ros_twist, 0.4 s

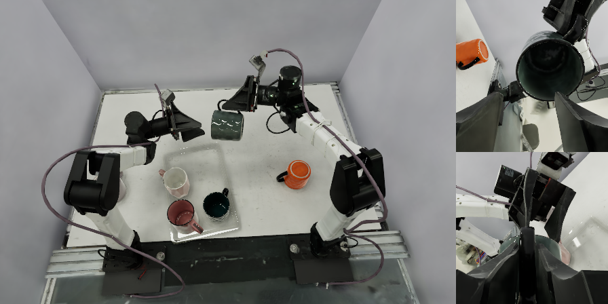R 371 -24 331, 21 98 -4, 65 -17 -74, 14. L 347 70 258, 18 -98 9, -22 5 97, 57. Camera -139 -7 919, 51 -2 -86, -5 -100 -1

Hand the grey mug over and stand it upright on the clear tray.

right_twist: {linear: {x: -0.001, y: -0.001, z: 0.004}, angular: {x: 0.01, y: -0.01, z: 0.00}}
right_gripper: {position: 0.000}
left_twist: {linear: {x: 0.000, y: 0.000, z: 0.000}, angular: {x: 0.00, y: 0.00, z: 0.00}}
left_gripper: {position: 0.057}
